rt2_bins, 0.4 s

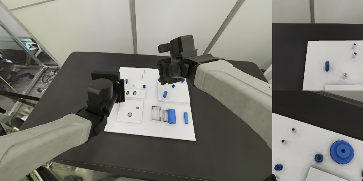R 529 -83 82, 62 19 -76, 30 -95 1, 43. L 473 143 62, 91 -3 -42, -3 -100 0, 48. Camera 191 13 515, 54 8 -84, 8 -100 -4

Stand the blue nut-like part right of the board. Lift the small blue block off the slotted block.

0 154 135 129 130 128 110 105 160 117 130 128 129 128 90
